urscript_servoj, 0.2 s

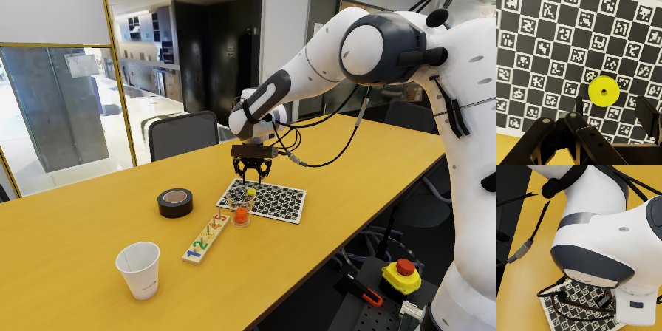R joints -11 30 -4 -101 1 132 38, 640 -169 61, -1 -1 -100, 81 59 -1, 56. Camera 106 463 527, 60 -68 -43, -74 -67 2
servoj([-0.1985, 0.5318, -0.0638, -1.7585, 0.0252, 2.3027, 0.6681])
rq_move(92)

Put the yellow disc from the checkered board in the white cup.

servoj([-0.1981, 0.5632, -0.0633, -1.7739, 0.0278, 2.3517, 0.6679])
rq_move(93)
